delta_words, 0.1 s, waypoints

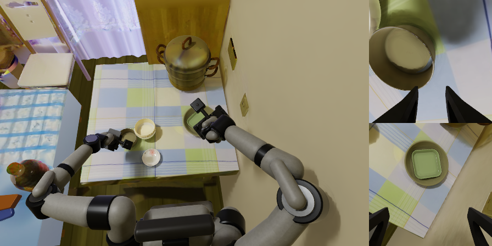R 94 793 417, -7 83 55, 76 -32 56, 89. L -362 1061 427, 5 98 18, -32 18 -93, 31. Camera 1161, -1 89 46, 100 1 0

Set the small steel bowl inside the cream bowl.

R right 0 L right 5 down 38 away 1 tipaway 0 open 1
